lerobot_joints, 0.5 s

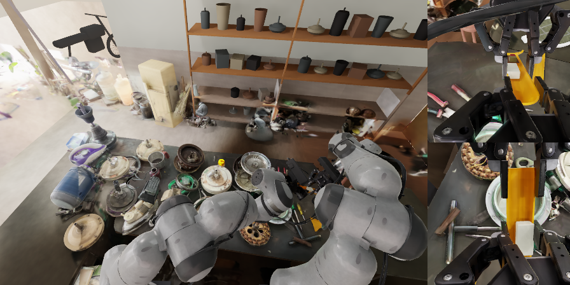R joints -11 9 -22 -115 25 94 33, 437 -469 243, -15 56 -82, 96 26 0, 33. L joints -71 34 11 -90 -84 167 -93, 424 -425 275, 22 -79 -57, -96 -27 0, 33. Camera -101 -4 1111, 71 2 -71, 3 -100 0
{"right_j1.pos": -11.4, "right_j2.pos": 8.5, "right_j3.pos": -22.5, "right_j4.pos": -114.8, "right_j5.pos": 25.3, "right_j6.pos": 93.5, "right_j7.pos": 33.2, "right_grip.pos": 38, "left_j1.pos": -71.5, "left_j2.pos": 33.8, "left_j3.pos": 11.1, "left_j4.pos": -89.8, "left_j5.pos": -83.9, "left_j6.pos": 166.7, "left_j7.pos": -93.1, "left_grip.pos": 37}

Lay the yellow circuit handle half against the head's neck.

{"right_j1.pos": -11.5, "right_j2.pos": 8.4, "right_j3.pos": -22.5, "right_j4.pos": -115.0, "right_j5.pos": 25.2, "right_j6.pos": 93.6, "right_j7.pos": 33.1, "right_grip.pos": 0, "left_j1.pos": -71.4, "left_j2.pos": 33.7, "left_j3.pos": 11.2, "left_j4.pos": -89.8, "left_j5.pos": -84.0, "left_j6.pos": 166.6, "left_j7.pos": -92.9, "left_grip.pos": 70}
